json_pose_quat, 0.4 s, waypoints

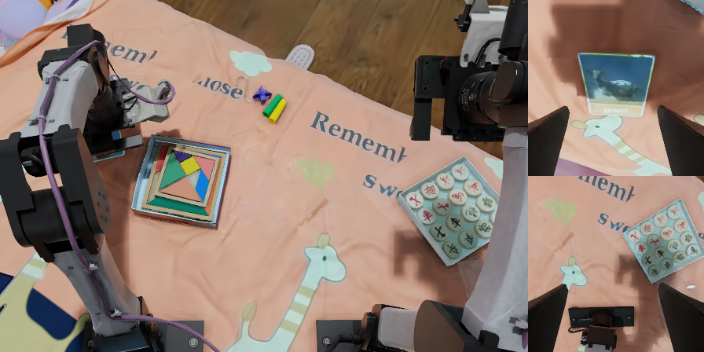R 275 -252 326, 46 -2 -89, -2 -100 1, 87. L 386 316 62, 6 4 -100, -96 -28 -7, 85. Camera 5 10 879, 34 -2 -94, -1 -100 2
{"right": {"position": [0.275, -0.252, 0.326], "rotation": [0.006, 0.971, -0.008, 0.238], "gripper": 0.087}, "left": {"position": [0.386, 0.316, 0.062], "rotation": [0.034, -0.799, 0.600, -0.009], "gripper": 0.085}}

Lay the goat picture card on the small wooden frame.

{"right": {"position": [0.276, -0.252, 0.326]}, "left": {"position": [0.382, 0.317, 0.053], "rotation": [0.029, -0.800, 0.600, 0.005], "gripper": 0.086}}
